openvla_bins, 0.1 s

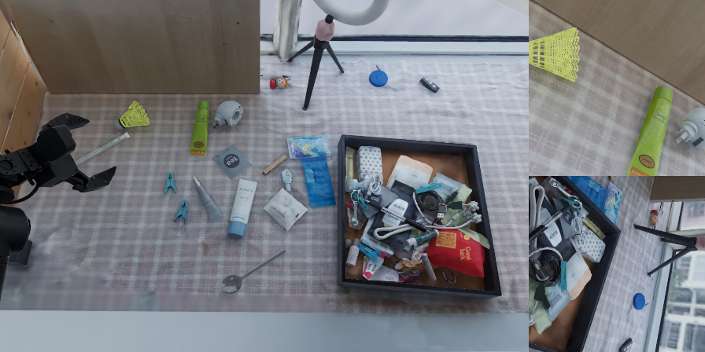R 446 141 586, -31 -45 84, 93 -33 17, 108. L -356 -70 863, 33 -31 89, 46 88 13, 108. Camera 863, 2 -42 -91

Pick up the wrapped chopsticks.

128 128 128 128 128 128 255 126 128 131 126 127 128 255
